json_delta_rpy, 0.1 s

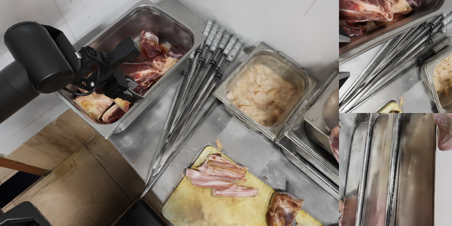R 459 -232 163, 95 13 -28, 15 -99 2, 107. L 378 432 202, 43 -29 -85, -41 -90 10, 46. Camera 219 138 803, 28 26 -92, 69 -72 0

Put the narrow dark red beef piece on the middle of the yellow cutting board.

{"left": {"position": {"x": -0.8, "y": 2.9, "z": -1.2}, "rotation": {"roll": 0.1, "pitch": 0.5, "yaw": -0.1}, "grip": 0.42}}
